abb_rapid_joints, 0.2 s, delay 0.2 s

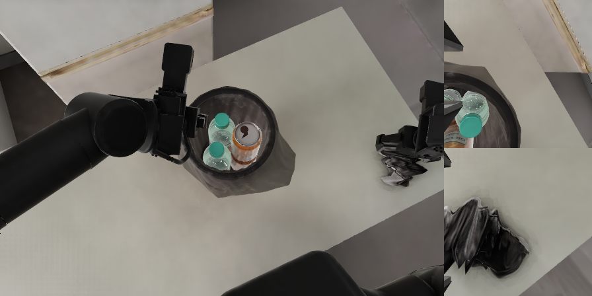R joints 90 -78 -62 -111 -144 35 -52, 235 -468 67, 0 0 -100, -59 -81 0, 106. L joints 59 152 63 -105 154 35 46, 448 8 271, 33 -19 -93, -50 -87 0, 57. Camera 157 42 1050, 25 -10 -96, -37 -93 0
T_ROB_R: MoveAbsJ [90.3,-77.7,-62.2,-111.2,-143.9,35.2,-51.7], vmax, fine, tool0;
T_ROB_R: g_MoveTo 106.1;
T_ROB_L: MoveAbsJ [59.5,152.5,62.8,-104.9,153.6,34.6,46.2], vmax, fine, tool0;
T_ROB_L: g_MoveTo 56.9;

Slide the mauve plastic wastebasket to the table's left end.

T_ROB_R: g_MoveTo 106.2;
T_ROB_L: MoveAbsJ [61.5,152.6,62.0,-105.5,151.4,32.8,45.6], vmax, fine, tool0;
T_ROB_L: g_MoveTo 56.1;
